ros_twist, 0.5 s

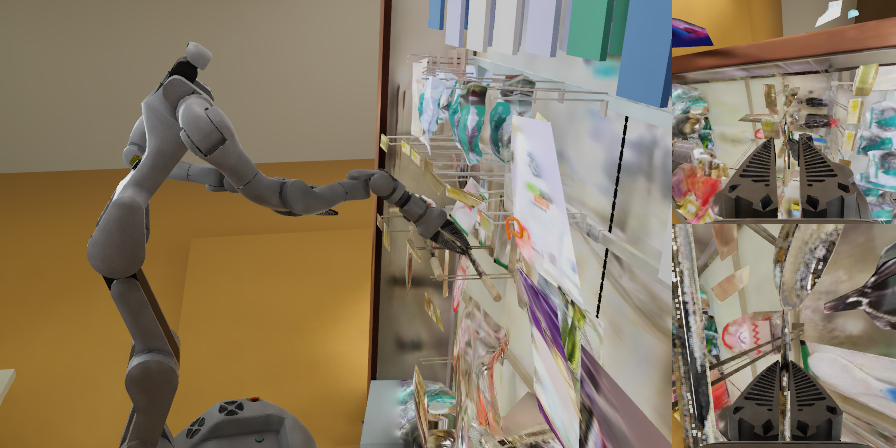R 790 -101 65, 76 -20 -62, 62 -9 78, 15. L 439 157 143, 94 -25 -24, 24 -6 97, 42. Base. Camera 44 -1823 816, 18 92 -34, 98 -20 0

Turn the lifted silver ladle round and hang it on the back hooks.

right_twist: {linear: {x: 0.025, y: 0.005, z: -0.012}, angular: {x: 0.00, y: 0.02, z: 0.00}}
right_gripper: {position: 0.000}
left_twist: {linear: {x: -0.002, y: 0.000, z: 0.003}, angular: {x: 0.00, y: 0.00, z: 0.00}}
left_gripper: {position: 0.044}
cmd_vel: {linear: {x: 0.000, y: 0.000}, angular: {z: -0.002}}
